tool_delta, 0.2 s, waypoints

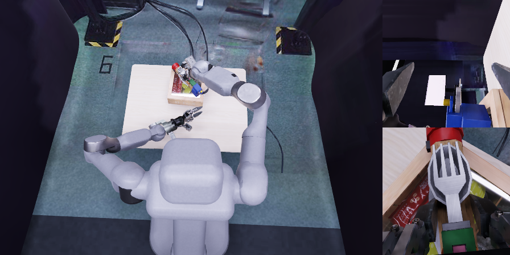R -36 1245 736, -31 86 40, 79 0 62, 40. L 65 1224 501, 88 -7 47, 4 100 6, 87. Camera 1374, 0 95 30, 100 0 0

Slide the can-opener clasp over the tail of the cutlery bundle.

R498497503499500501460 L500500500500499500501
